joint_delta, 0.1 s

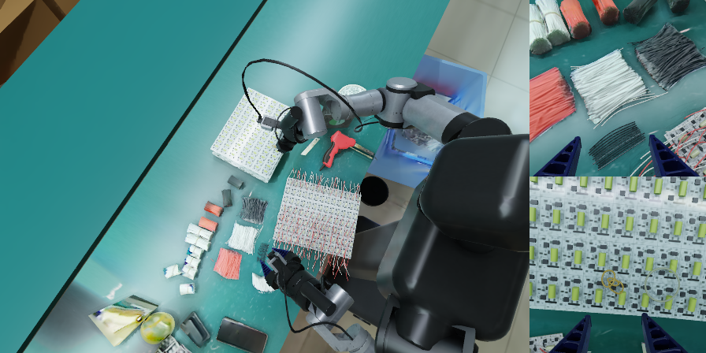R joints -51 -38 37 -90 -45 87 -54, 463 -168 122, 30 5 -95, 15 -99 0, 40. L joints 27 22 -11 -137 11 48 90, 313 201 116, 75 -19 -63, -27 -96 -3, 54. Camera 314 228 1143, 13 -24 -96, -87 -49 0

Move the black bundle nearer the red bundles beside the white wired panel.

R559457492393515485516501 L405518500540534562504498
